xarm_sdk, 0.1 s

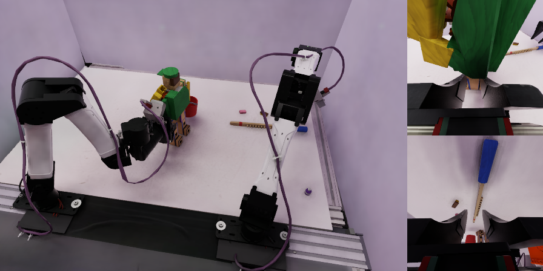R 463 -394 70, 2 -1 -100, -99 -14 -2, 40. L 305 -1 102, 97 -24 -2, -24 -97 2, 32. Camera -346 -219 727, 70 11 -71, 15 -99 0
right.set_servo_cartesian([463.1, -394.1, 70.2, -178.7, -0.6, -81.8])
right.set_gripper_position(368)
left.set_servo_cartesian([305.3, -0.6, 102.4, 136.8, -88.5, 29.3])
left.set_gripper_position(287)

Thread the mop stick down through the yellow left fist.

right.set_servo_cartesian([454.9, -407.7, 66.2, -181.7, -1.4, -84.9])
right.set_gripper_position(365)
left.set_servo_cartesian([306.8, -3.3, 96.4, 176.4, -88.0, -10.7])
left.set_gripper_position(178)
